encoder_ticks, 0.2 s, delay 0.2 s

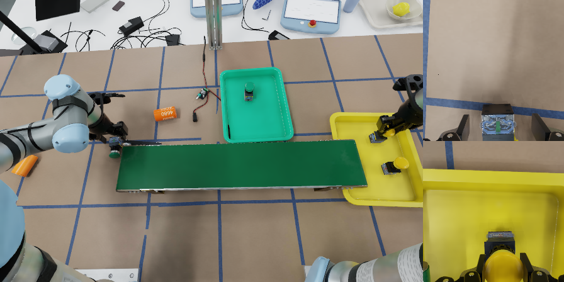R joints 56 -73 110 -127 -89 -33, 520 -558 81, 0 0 -100, 1 -100 0, 40. L joints -75 -112 -113 -45 90 8, 547 387 31, 0 0 -100, 12 -99 0, 71. Camera 184 -18 792, 41 5 -91, -1 -100 -6
2689,1214,3305,598,1039,1672,40,1194,773,757,1534,3067,2143,71

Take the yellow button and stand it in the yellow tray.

2689,1221,3309,587,1039,1672,1,1194,766,755,1543,3067,2143,71
